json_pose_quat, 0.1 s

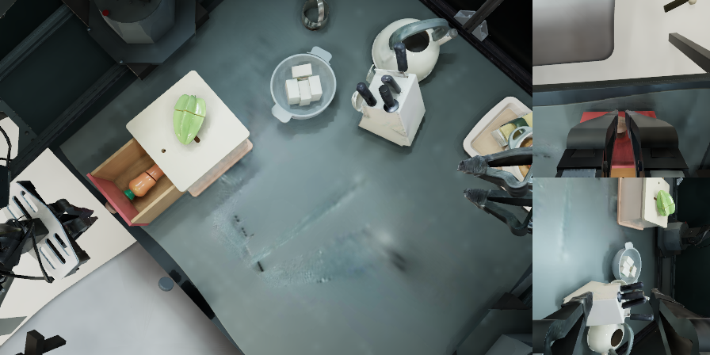R 90 -131 254, -18 74 -65, 2 67 75, 55. L -325 234 79, 20 -1 -98, 8 100 1, 6. Camera -123 10 713, 9 9 -99, 70 -72 0
{"right": {"position": [0.090, -0.131, 0.254], "rotation": [0.087, 0.029, -0.908, -0.408], "gripper": 0.055}, "left": {"position": [-0.325, 0.234, 0.079], "rotation": [0.100, 0.040, 0.994, 0.000], "gripper": 0.006}}

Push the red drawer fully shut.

{"right": {"gripper": 0.056}, "left": {"position": [-0.329, 0.233, 0.068], "rotation": [0.105, 0.040, 0.994, -0.007]}}
